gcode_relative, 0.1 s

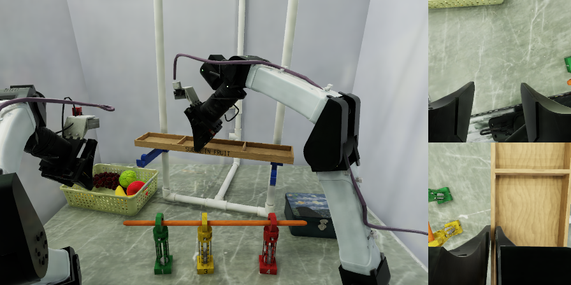R 291 56 284, 16 65 -74, 97 -23 0, 4. L 173 332 230, 65 -16 -74, -24 -97 0, 52. Camera -321 -11 520, 94 3 -35, 3 -100 0

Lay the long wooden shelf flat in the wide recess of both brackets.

T1 G91 G1 X-0.1 Y0.0 Z-1.0 A0.0 B0.0 C0.0 S0.0
T2 G91 G1 X0.0 Y0.0 Z0.0 A0.0 B0.0 C0.0 S51.8
